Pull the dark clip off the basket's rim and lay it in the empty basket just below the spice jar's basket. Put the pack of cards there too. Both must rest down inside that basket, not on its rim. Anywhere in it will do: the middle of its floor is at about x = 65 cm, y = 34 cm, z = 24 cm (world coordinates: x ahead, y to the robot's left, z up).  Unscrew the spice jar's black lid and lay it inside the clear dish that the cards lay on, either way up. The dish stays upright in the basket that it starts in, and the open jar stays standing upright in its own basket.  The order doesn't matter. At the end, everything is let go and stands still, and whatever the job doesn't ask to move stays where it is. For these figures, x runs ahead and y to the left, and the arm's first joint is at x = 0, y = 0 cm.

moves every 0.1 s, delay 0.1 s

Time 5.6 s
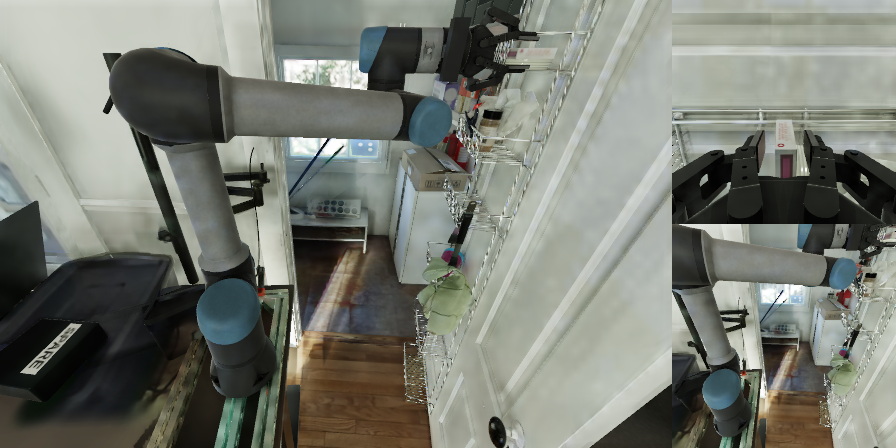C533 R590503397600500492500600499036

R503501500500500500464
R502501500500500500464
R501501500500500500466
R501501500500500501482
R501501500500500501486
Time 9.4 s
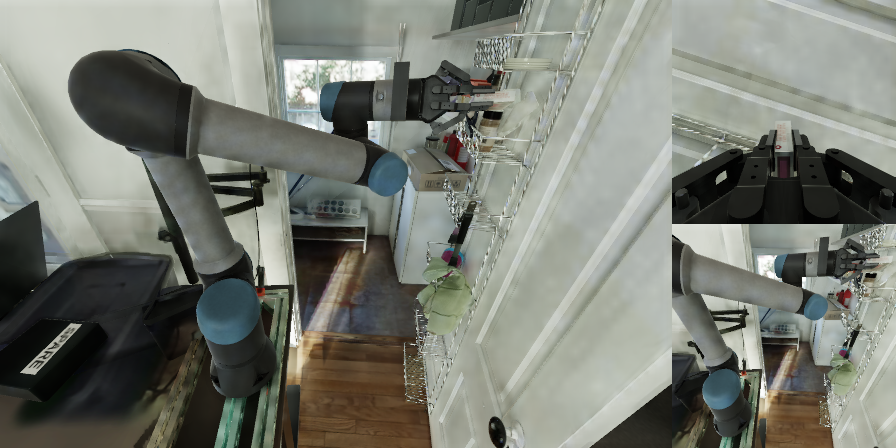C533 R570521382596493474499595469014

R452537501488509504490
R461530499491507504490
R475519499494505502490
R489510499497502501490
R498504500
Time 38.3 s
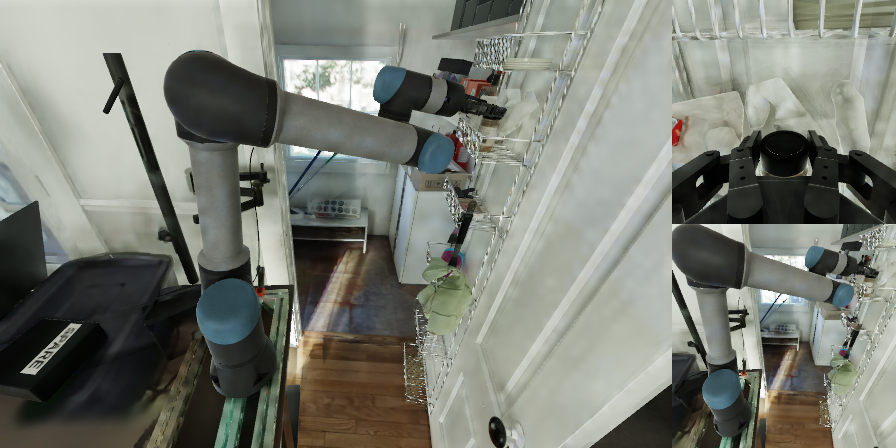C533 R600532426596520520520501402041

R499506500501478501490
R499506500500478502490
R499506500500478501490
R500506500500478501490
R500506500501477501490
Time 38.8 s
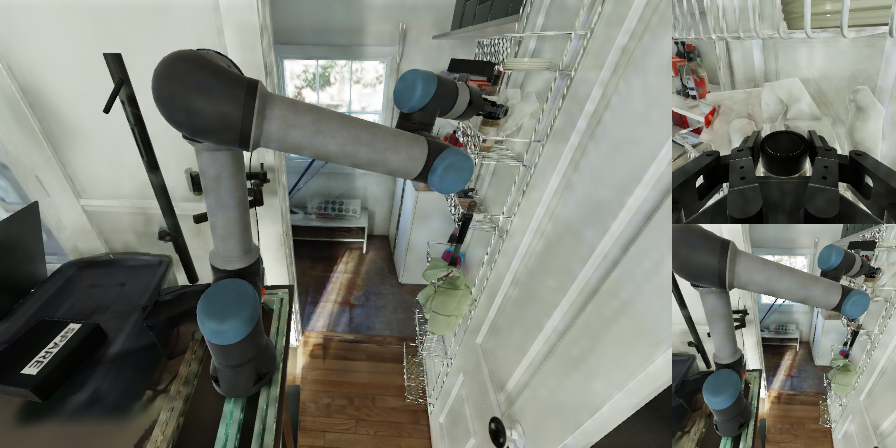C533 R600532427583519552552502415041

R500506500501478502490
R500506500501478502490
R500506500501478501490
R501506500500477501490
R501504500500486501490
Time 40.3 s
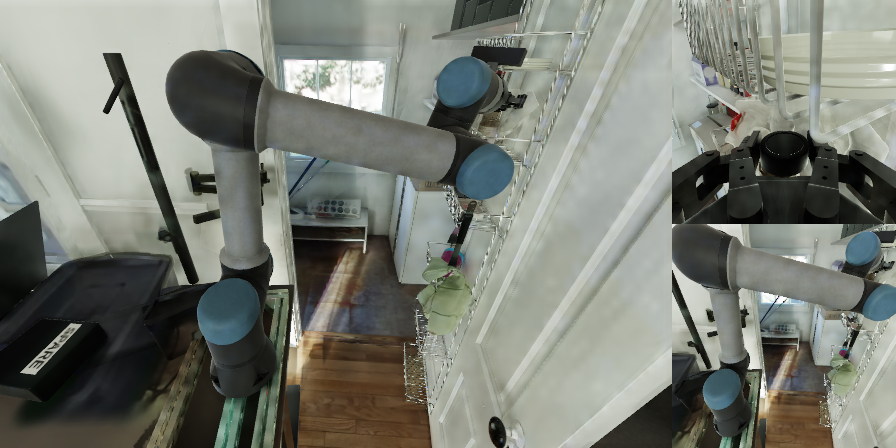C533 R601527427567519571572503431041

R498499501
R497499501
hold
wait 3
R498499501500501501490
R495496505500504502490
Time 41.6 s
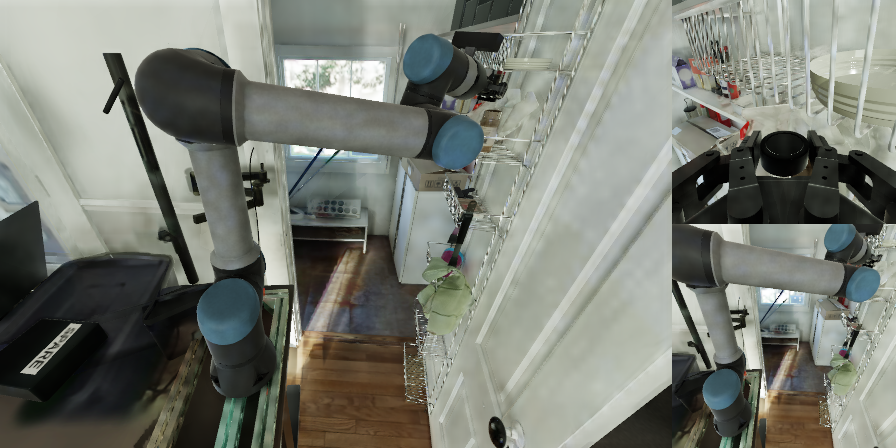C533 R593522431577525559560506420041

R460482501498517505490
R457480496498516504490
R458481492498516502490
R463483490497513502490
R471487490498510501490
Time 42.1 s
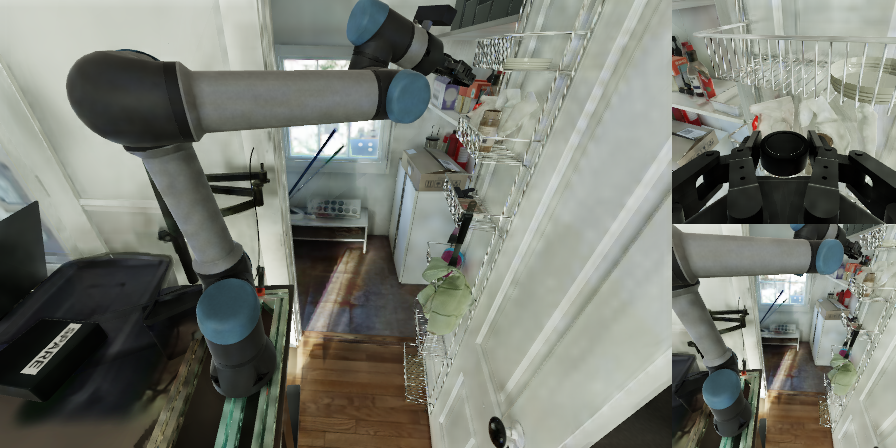C533 R575515430587532537537506407041

R481491493499506501490
R491495497500503500490
R498498500
hold
hold
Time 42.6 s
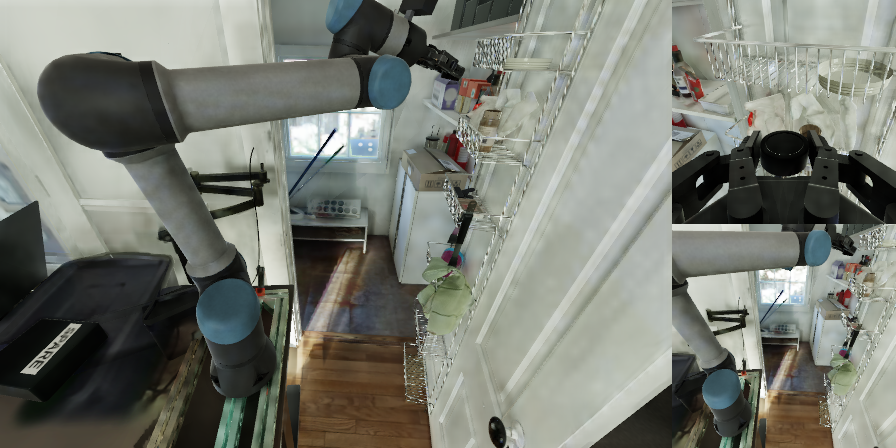C533 R569512428589534529529505405041

hold
R503496500500502500490
R509490498500506503490
R516481494499512506490
R521472491499517508490
R521466488498520507490
R517462487497522506490
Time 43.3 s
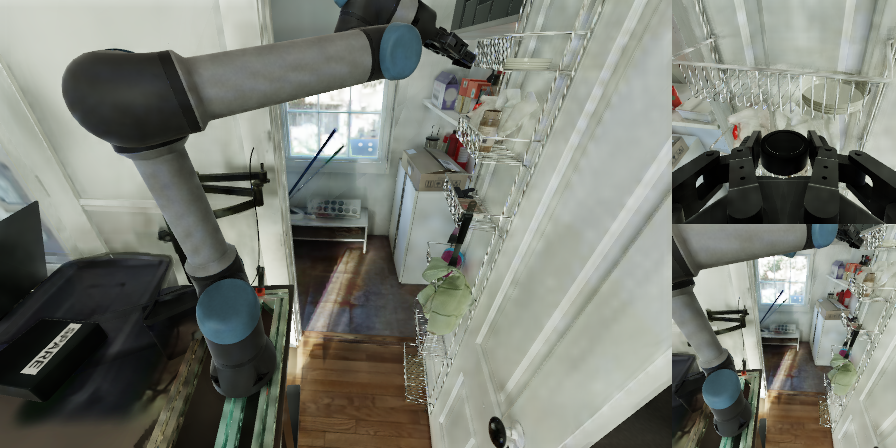C533 R574504425590540515513506401041

R512462486496521505490
R507464487496519504490
R503471488497515502490
R501481493497510501490
R501492497499505500490
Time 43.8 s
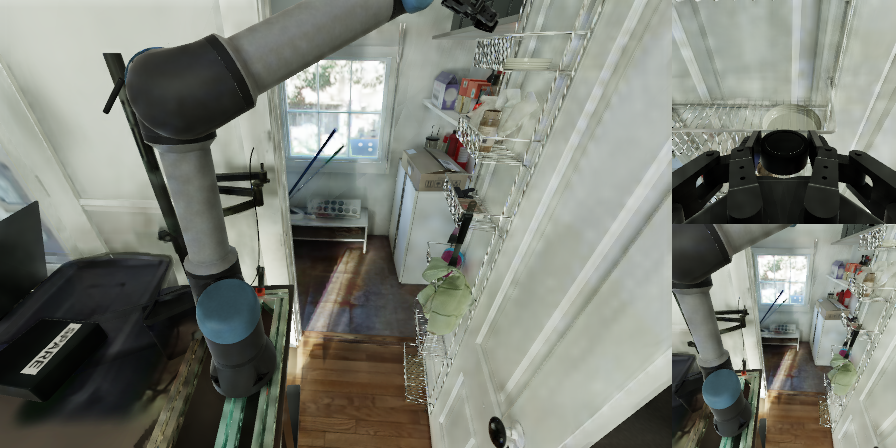C533 R578488419588546486484501401041

hold
R501502501
R501502501
R501502501
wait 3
R507501499499500501490
R512502498498501502490
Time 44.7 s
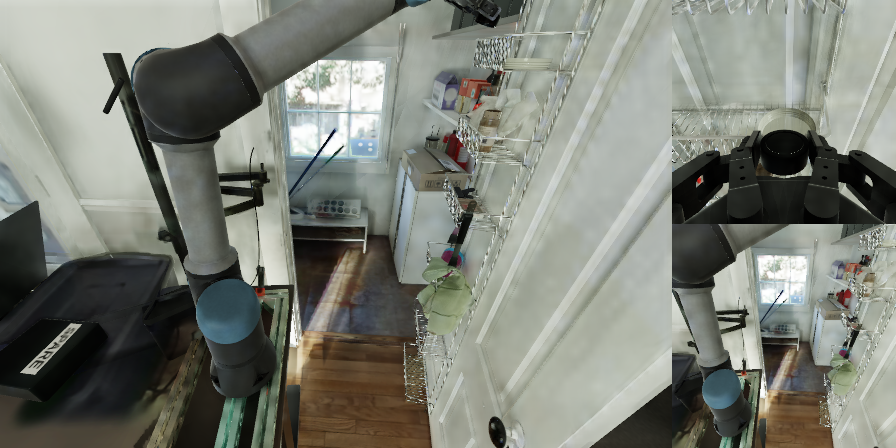C533 R578487418587546483481500402041

R517501497497502503490
R516501496497502502490
R517500495497502502490
R514501496498502502490
R515500496498502502490
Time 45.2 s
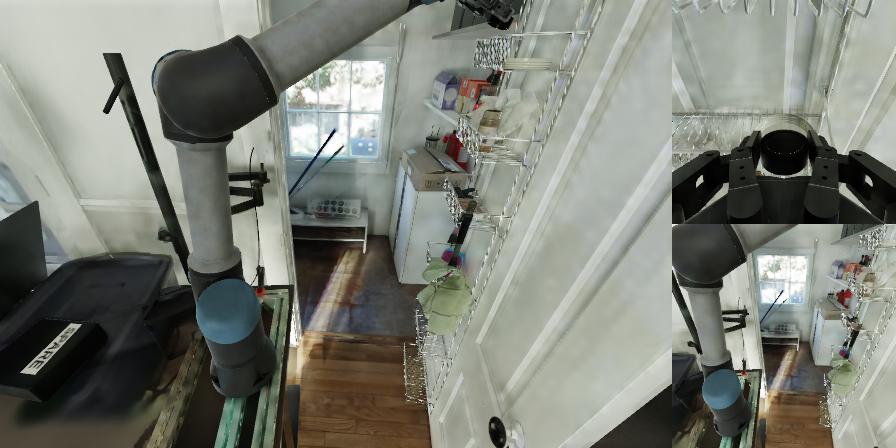C533 R584488417585548480479496402041

R515501496498502502490
R517501494498502502490
R516501495498503502490
R516501495498503502490
R513500496498502502490
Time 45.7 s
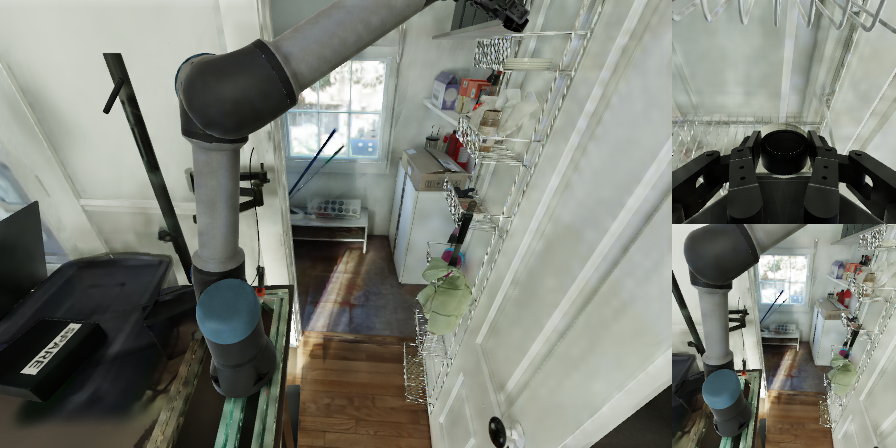C533 R591489415583550475476492403041

R512503495
R511507496499501502490
R513510496
R512509497499501503490
R511509496
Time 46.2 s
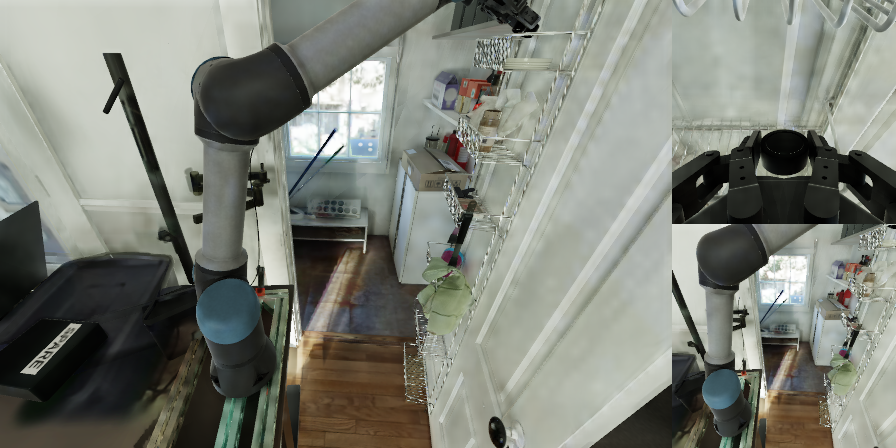C533 R597491414581552473475489404041

R510511496500500503490
R510513496
R508511497501500502490
R507510498
R506508498
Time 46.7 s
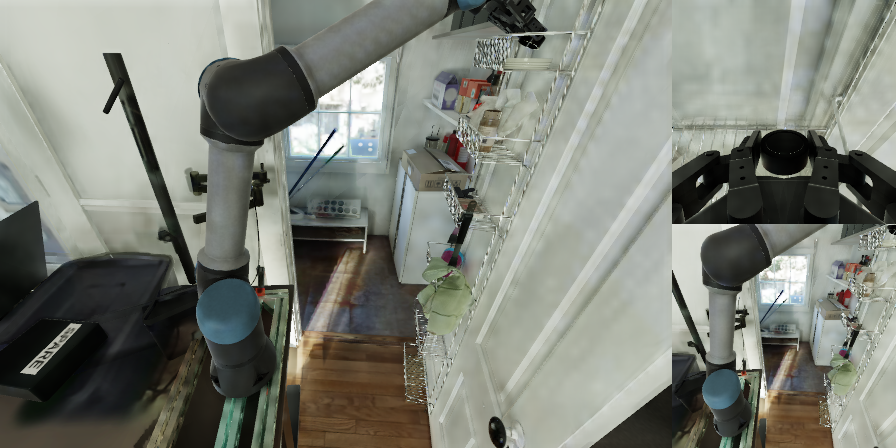C533 R601496413579555473475489404041

R505507498
R504506498
R502504499500500501514
R501502499500500501512
R500500499500500501512
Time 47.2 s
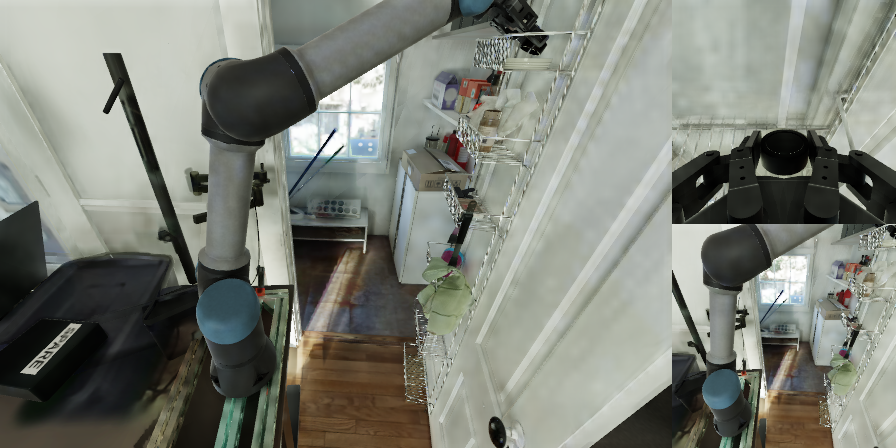C533 R602498413579555473475489404044

R501500499500500500507
hold
hold
hold
hold
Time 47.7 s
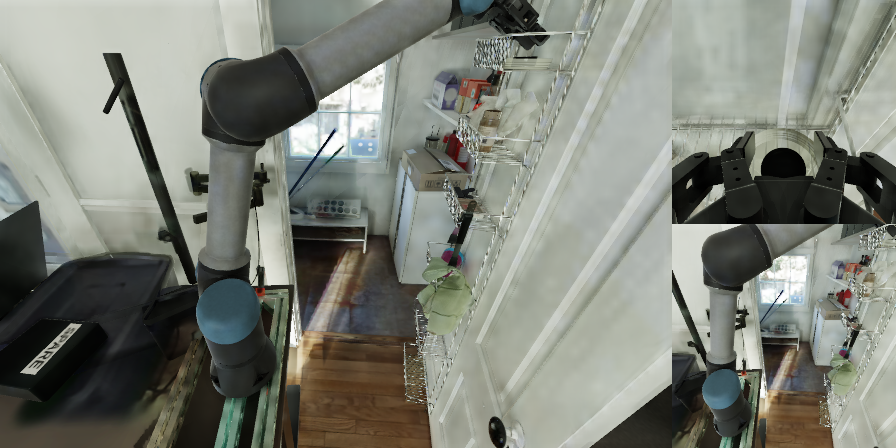C533 R602498412579555473475489404053

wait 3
R496495500500500499500
R493490501499500498500
R490486502499500497500
R492488501
R490487501500500497510
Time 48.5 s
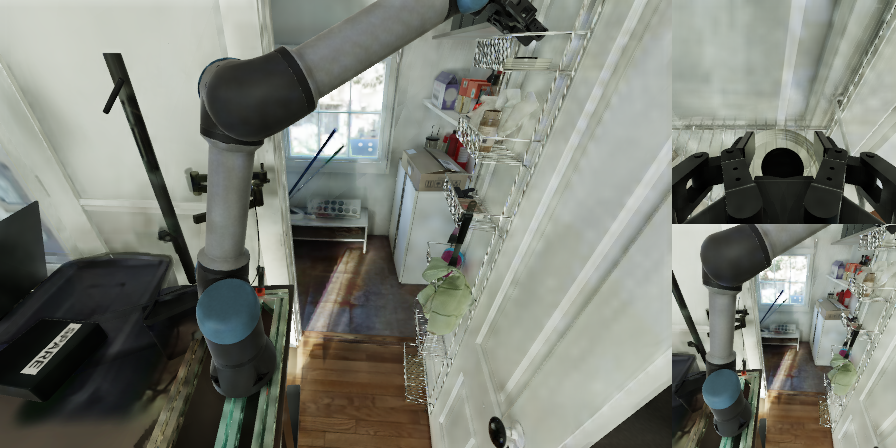C533 R601496413580554472475488404053

R489485501499500496510
R486482502499500495509
R486483501499500495500
R488487501499500496500
R488488501499500496522
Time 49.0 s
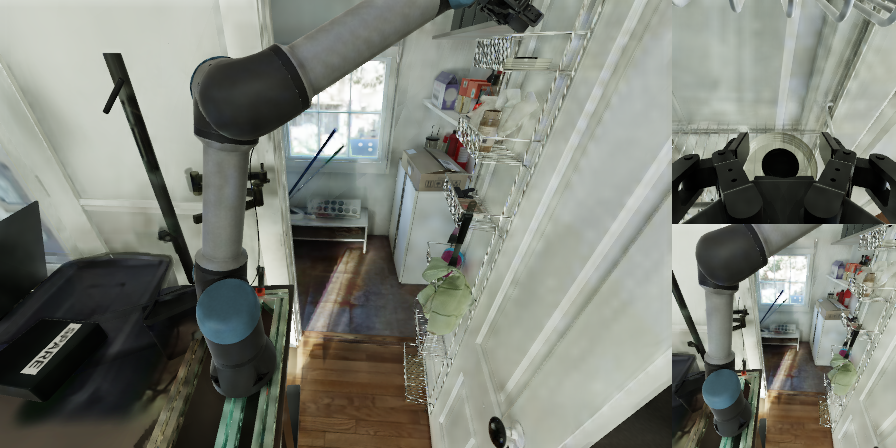C533 R597490414582549472474488404063

R488487501499500496522
R486485501499500495521
R486485502499500495507
R486485502498500495500
R487487501499499496500
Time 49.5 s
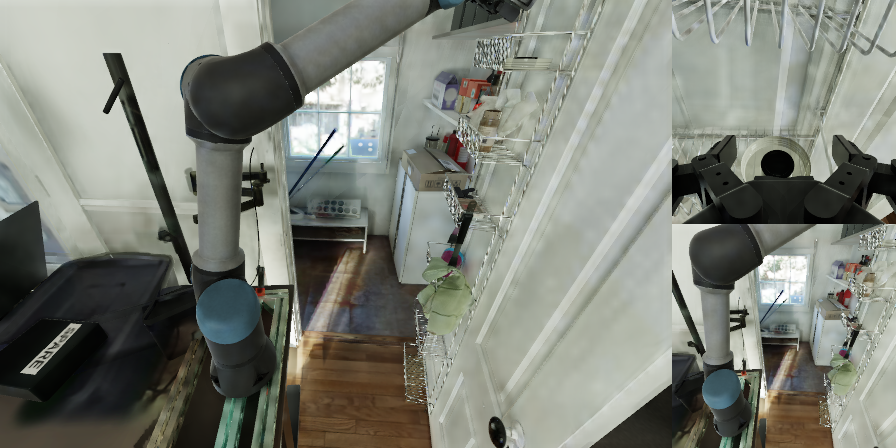C533 R593486414585544471473488404085

R491491500
R494496500
R497497500
R497498500
R497497500
R497498500
R498498500
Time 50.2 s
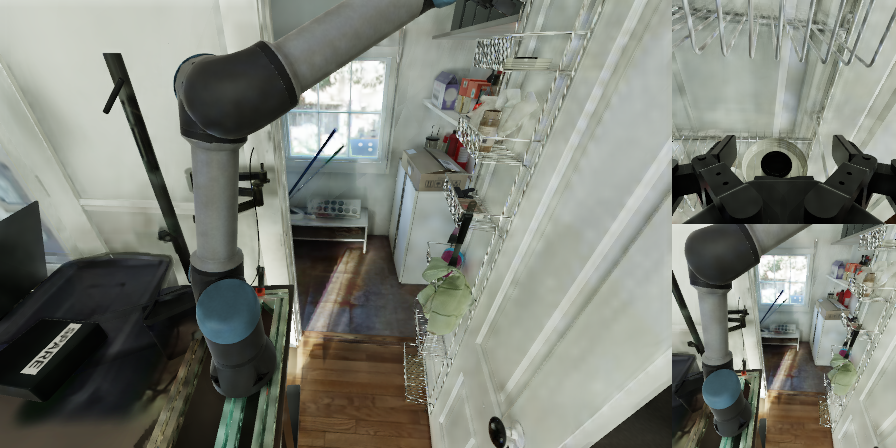C533 R590483415587541471473488404085

hold
hold
hold
hold
hold
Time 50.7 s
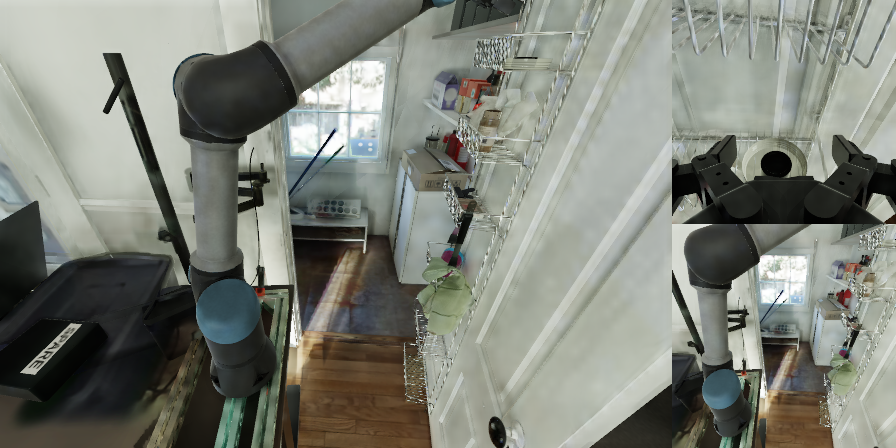C533 R590483415587541471473488404085

hold
hold
hold
hold
hold
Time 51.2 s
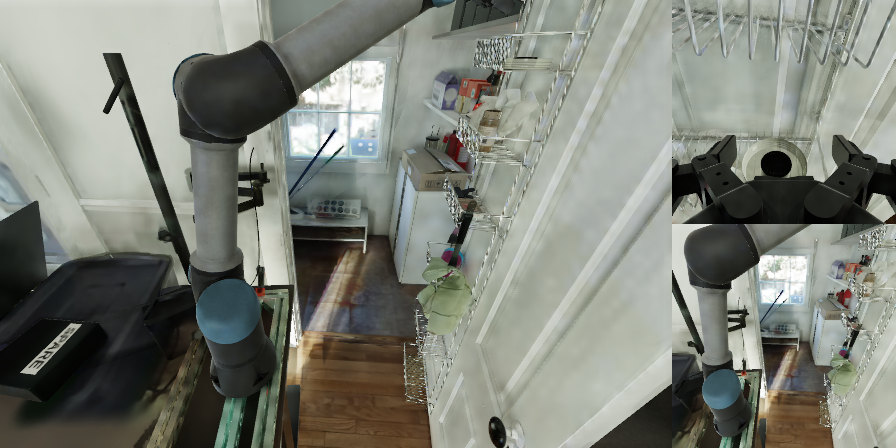C533 R590483415587541471473488404085

hold
hold
hold
hold
hold
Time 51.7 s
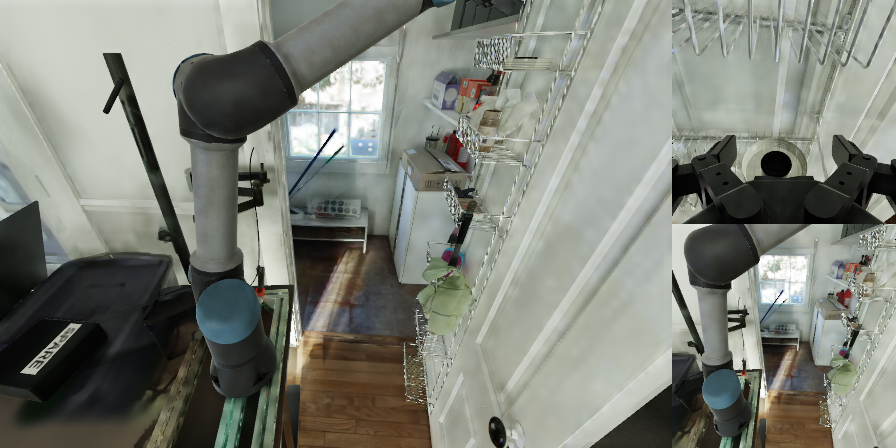C533 R590483415587541471473488404085

done
